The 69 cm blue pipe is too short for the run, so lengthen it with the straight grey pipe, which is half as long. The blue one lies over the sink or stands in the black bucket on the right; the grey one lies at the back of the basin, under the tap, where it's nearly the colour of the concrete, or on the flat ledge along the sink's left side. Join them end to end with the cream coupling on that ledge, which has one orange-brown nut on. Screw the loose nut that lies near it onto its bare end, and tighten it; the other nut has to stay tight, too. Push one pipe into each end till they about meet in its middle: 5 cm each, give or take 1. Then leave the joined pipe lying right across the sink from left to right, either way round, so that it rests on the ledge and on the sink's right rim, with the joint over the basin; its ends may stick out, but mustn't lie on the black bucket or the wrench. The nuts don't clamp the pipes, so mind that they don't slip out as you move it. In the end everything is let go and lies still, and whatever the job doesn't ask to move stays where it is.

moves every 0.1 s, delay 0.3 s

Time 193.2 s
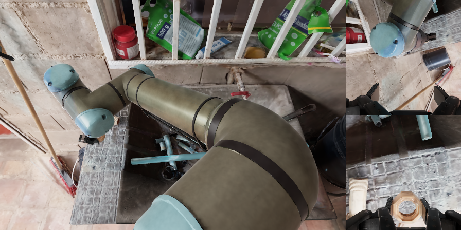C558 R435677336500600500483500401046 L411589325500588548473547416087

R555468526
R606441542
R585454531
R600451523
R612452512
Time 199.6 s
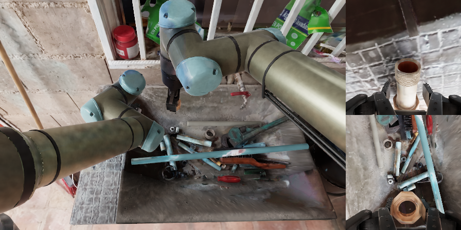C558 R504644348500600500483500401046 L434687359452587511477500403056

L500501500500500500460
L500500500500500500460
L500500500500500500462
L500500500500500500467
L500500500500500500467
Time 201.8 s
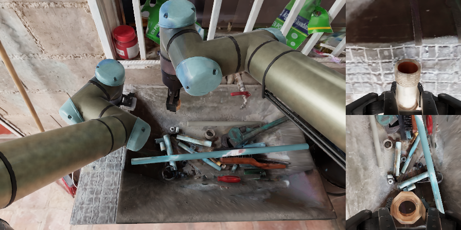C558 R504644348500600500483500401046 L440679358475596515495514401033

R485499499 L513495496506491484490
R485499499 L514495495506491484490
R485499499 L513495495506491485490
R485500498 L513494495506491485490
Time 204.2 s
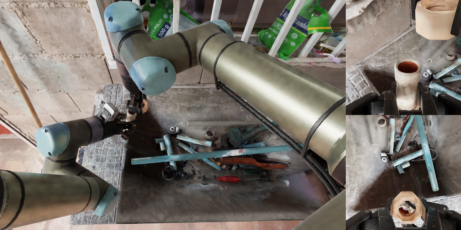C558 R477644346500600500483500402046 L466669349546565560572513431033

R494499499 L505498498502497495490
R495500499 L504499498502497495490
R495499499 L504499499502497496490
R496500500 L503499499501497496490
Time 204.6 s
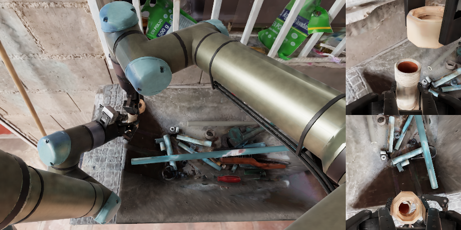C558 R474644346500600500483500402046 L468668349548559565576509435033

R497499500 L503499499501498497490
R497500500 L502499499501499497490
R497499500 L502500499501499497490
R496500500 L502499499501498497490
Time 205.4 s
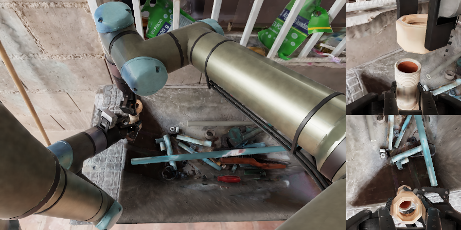C558 R472644345500600500483500402046 L470667348549553569580504440033

R496500499 L503499499501498497490
R497499499 L503499499501498497490
R497499500 L502500499501499497490
R497499500
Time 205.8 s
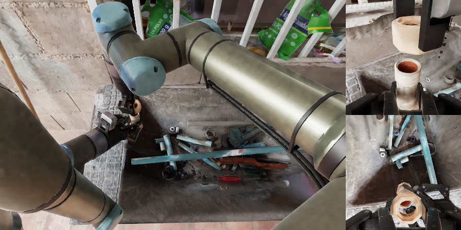C558 R471644345500600500483500401046 L471667348550550571581502442033

R498500500
hold
hold
hold
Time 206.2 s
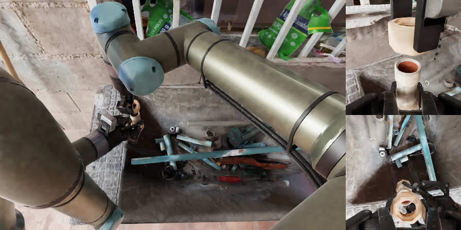C558 R470644345500600500483500401046 L471667348550547572582500443033

R500504502
R501508504
R501507503
R501507501
R500507500
R500508500
R500507500
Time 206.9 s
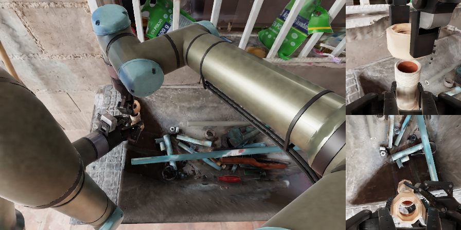C558 R470646346500600500483500401046 L471667348550547572582500443033

R500507500
R500507500
R500505500
R501504500
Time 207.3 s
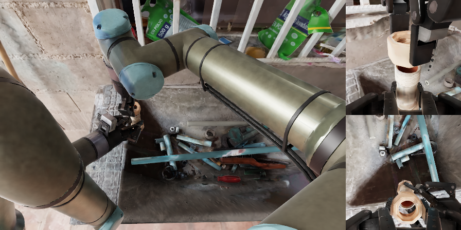C558 R470648346500600500483500401046 L471667348550547572582500443033

R500504500
R500505500
R500505500
R500504501
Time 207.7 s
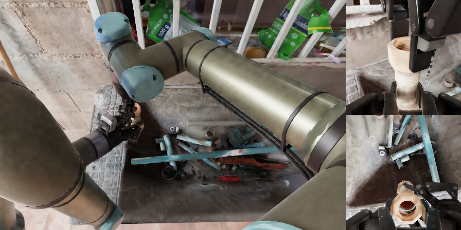C558 R470650346500600500483500401046 L471667348550547572582500443033

R500503501
R500503501
R500503501
R500503501
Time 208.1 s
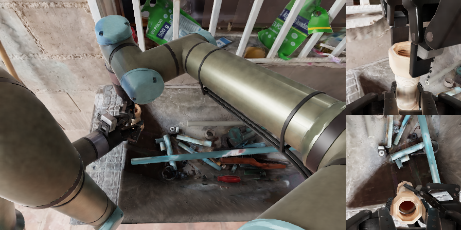C558 R470651346500600500483500401046 L471667348550547572582500443033

R500503501
R500503500
R500503500
R500503500
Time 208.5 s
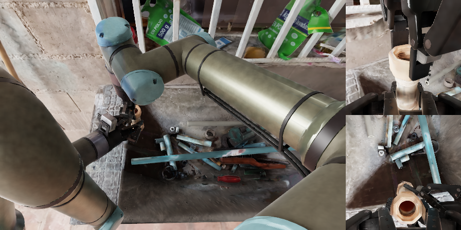C558 R470653346500600500483500401046 L471667348550547572582500443033

R500503501
R500503501
R500503500
R500503500
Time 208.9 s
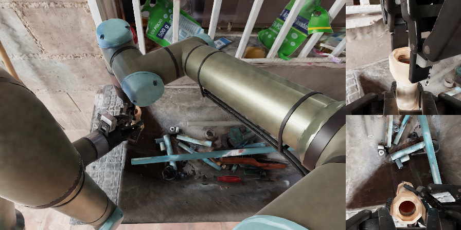C558 R470653346500600500483500401046 L471667348550547572582500443033

R500503500
R501502500 L501498500
R501502500 L501498500
R501502500 L501497500
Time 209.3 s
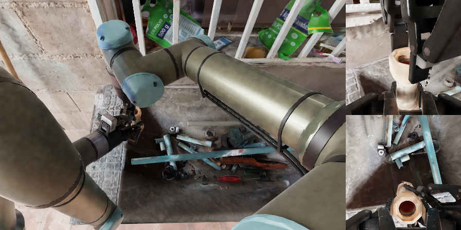C558 R470654346500600500483500401046 L471668347550548572582500443033

L501497501
L501497501
L501497501
L501497500
L501497500
L501497500
L501497501
L501497501
L501497501
L501497501
R501502501500524500490 L501497501
R501502501499548500490 L501497500
R500501501499542500490 L501497500
R500501500500518500490 L501497500
L501497500
L501498500
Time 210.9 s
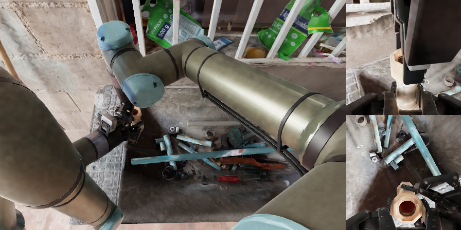C558 R470654346500600500451500413046 L471668347550548572582500443033

L501497500
L501497500
L501497500
L501497500
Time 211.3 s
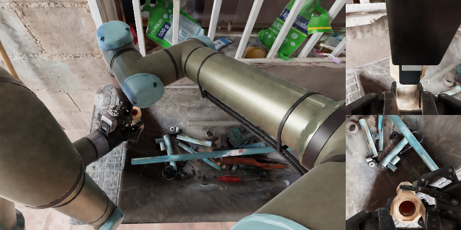C558 R470654346500600500444500417046 L471668347550548572582500443033

L501497500
L501497500
L501497500
L501497500
L501497500
R501501501499523500490 L501497500
R501501501499547500490 L501497500
R500501500500541500490 L501498500
R500501501500518500490 L501498500
L501498500
L501497500
L500498500
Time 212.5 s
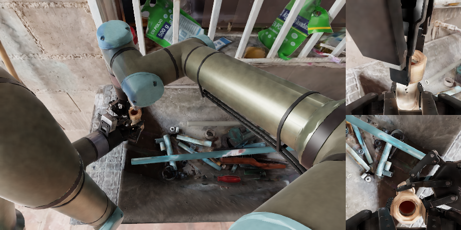C558 R470655346500600500415500447046 L471667347550548572582500443033

L500498500
L501498500
L501498500
L501498500
L501498500
L501498500
L501498500
L501498500
R501501500500524499490 L501498500
R501501500500548499490 L501498500
R500501500500542500490 L500498500
R500501501500517500490 L500498501
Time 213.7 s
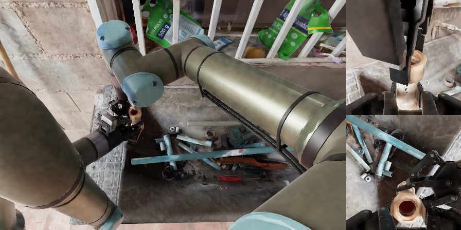C558 R470654346500600500414500449046 L471667347550548572582500443033

hold
hold
R500501500500524500490
R500501500500548500490
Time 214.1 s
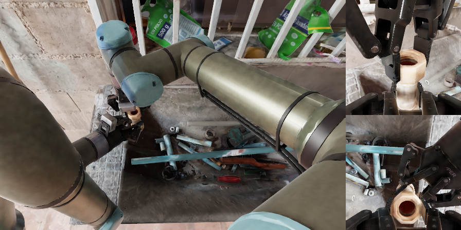C558 R470654346500600500401500485046 L471667347550548572582500443033

R500501500500542500490
R500500500500517500490
hold
hold
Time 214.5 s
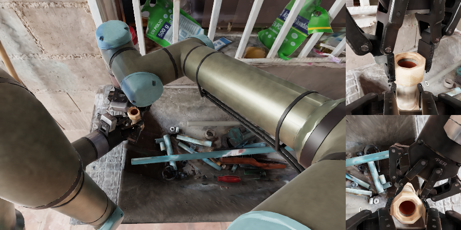C558 R470655346500600500402500520046 L472667348551547572582500443033

R500500500500522500490
R500500500500544500490
R500501500500561500490
R500501500500560500490
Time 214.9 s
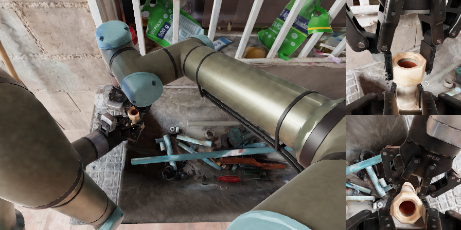C558 R470655346500600500404500529046 L472667348551547572582500443033

R500500500500560500490
R500500500500560500490
R500500500500560501490
R500500500500560501490
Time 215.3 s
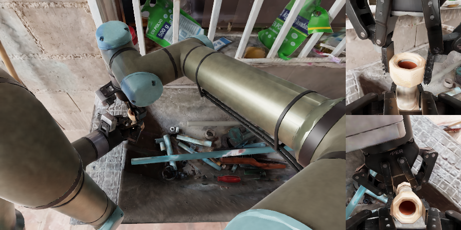C558 R470655346500600500446500584046 L472667348551547572582500443033

R500500500500560500490
R500500500500560500490
R500500500500538500490
R499500499500516500490
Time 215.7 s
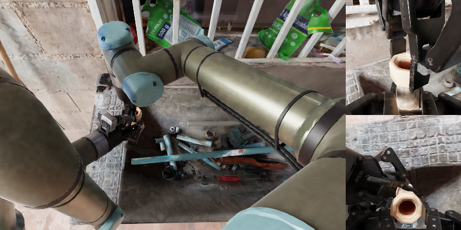C558 R470656346500600500519500598046 L472667348551547572582500443033

R500500499
hold
hold
hold
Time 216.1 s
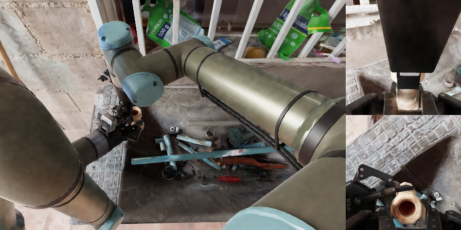C558 R470655346500600500558500581046 L472667348550547572582500443032

R500500499500500500516
R500500499500500500516
R500500499500500500516
R500499500500500500511
hold
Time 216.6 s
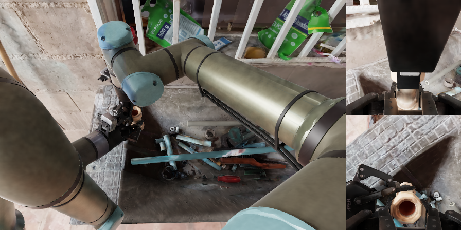C558 R470656346500600500558500581049 L472667348550547572582500443032

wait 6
R500494501
R500489501
R500485500
R500485500
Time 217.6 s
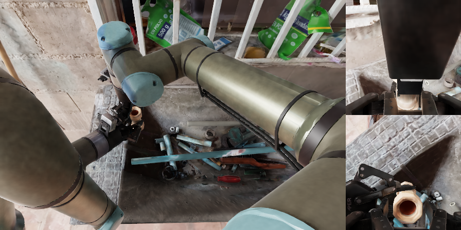C558 R470655346500600500558500581062 L472667348550547572582500443032

R502485500
R503485500
R505486501
R506486502
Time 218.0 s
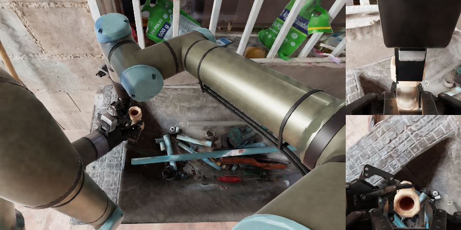C558 R470650346500600500558500581062 L472667348550547572582500443032

R507487503
R507487502
R507487502
R507486502
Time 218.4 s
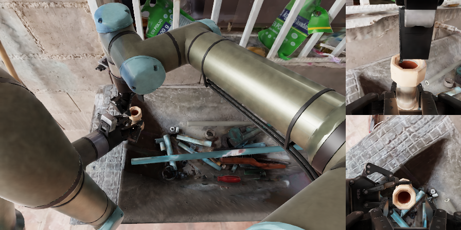C558 R472645347500600500558500581062 L472667348550547572582500443032

R507486503
R507486502
R507487502
R507487502
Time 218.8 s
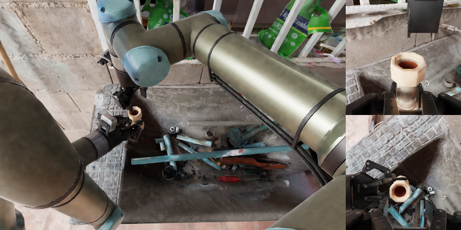C558 R474640348500600500558500581062 L472667348550547572582500443032

R504492502
R502496501
hold
hold
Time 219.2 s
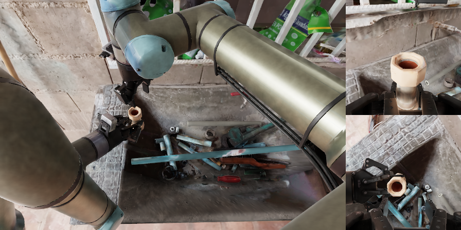C558 R477635348500600500558500581062 L472667348550547572582500443032

hold
R503505503500499500500
R509517512501496500500
R519535524502493499500
R531553534503489498500
R543566539503486497500
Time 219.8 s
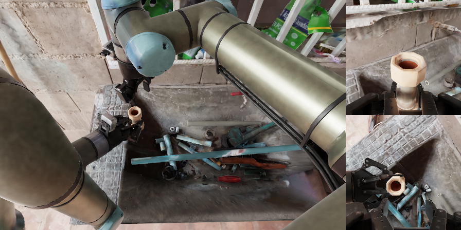C558 R477635349500600500558500582062 L472667348550547572582500443032

R553576540503484496500
R562581537503483495500
R568582531503482494500
R572580522503482494500
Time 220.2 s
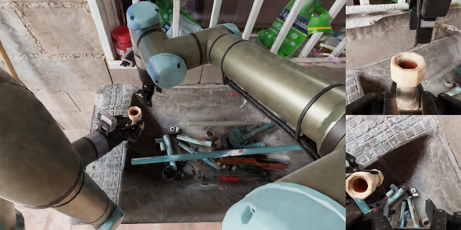C558 R489654362502600505545495589062 L472667348550547572582500443032

R572576513502482493500
R569568504502483493500
R562558498501485493500
R553547493500488495500
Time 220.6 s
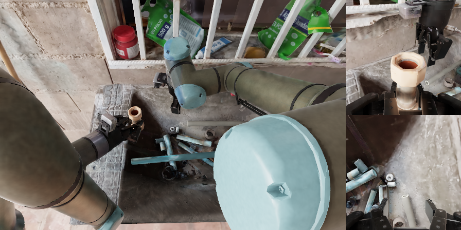C558 R513683372507599510524489596062 L472667348550547572582500443032

R540535492499491496500
R525522493499494497500
R511510496500497498500
R503504498
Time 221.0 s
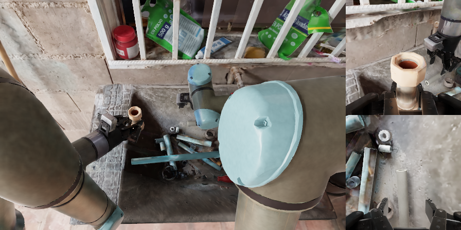C558 R535702372512598513505486599062 L472667348550547572582500443032

R501502499
hold
hold
hold
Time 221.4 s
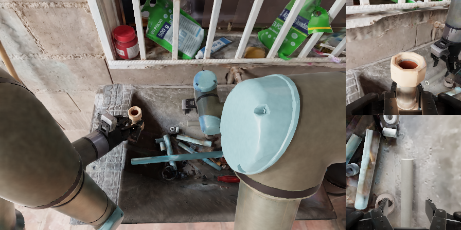C558 R539706371514598514501486599062 L472667348550547572582500443032

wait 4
R499504501500500500486 L500500499492491488490
R499508502500500500486 L500500499484484477490
R498509503500501500488 L500500499481482472490
R498508503500501500489 L499501500483484475490
R498507503500500500489 L500501500485485477490
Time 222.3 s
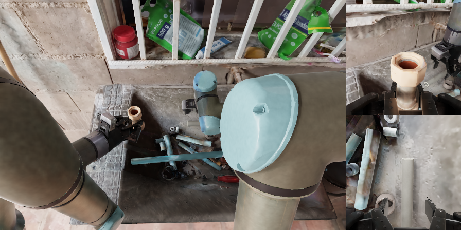C558 R540707371514598514501486599055 L472667348550547573585490448032

R499507502500500500489 L500501500484485478490
R499506502 L500501500486488481490
R499506502 L499501500488489483490
R500506502 L499501500489490484490
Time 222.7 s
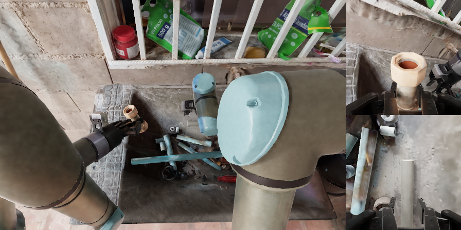C558 R539710372514598513501486599038 L472667348550547573584454472032

R500505501 L499501500490490485490
R500504501 L500501499490491487490
R500504501 L500500500492492488490
R500504501 L500501499492493489490
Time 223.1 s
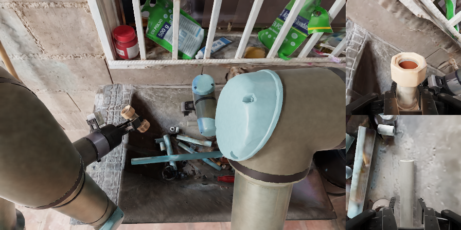C558 R539713372514598513502486599038 L472667348550547573574433492032

R500503501 L499501500494495491490
R500502501 L499501500494495493490
R500502501 L499501500495495493490
R501502501 L500501500494495492490
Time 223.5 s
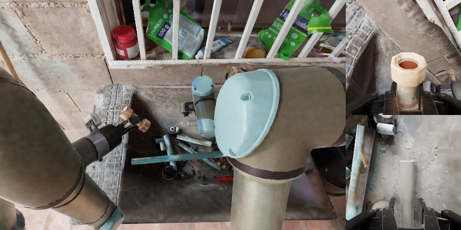C558 R539714372514598513502486599038 L472667347550547573563422506032

R501502501 L500501499495495492490
R500502501 L499501500494495493490
R500503501 L499500500495495493490
R500503501 L499501500494495492490
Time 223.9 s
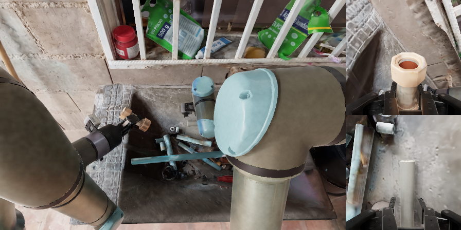C558 R540715373514598513502486599038 L472667348550547573554418515032

R500502501 L500501500495495492490
R500502501 L500501500494495492490
R500502501 L500501500495495493490
R500502501 L500501500495495493490
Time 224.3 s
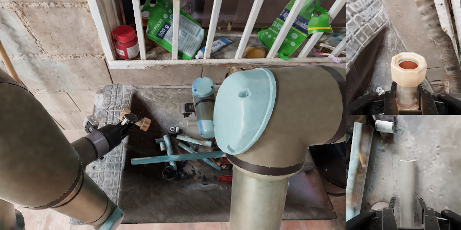C558 R540716373514598513502486599038 L472667348550547573545414524032

L500501500486487480490
L499501499477479467490
L499501499481483473490
L499500500493493489490
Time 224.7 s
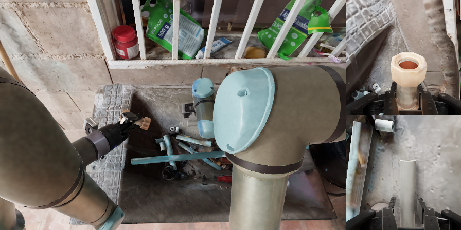C558 R540717373514598513502486599038 L472667348550547573533412533032

hold
hold
hold
hold
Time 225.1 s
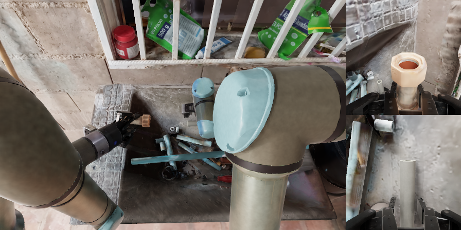C558 R540717373514598513502486599038 L472666348550546573503415552032

R500500500500500500463
R500500500500500500463
R500500500500500500465
R500500500500500500477
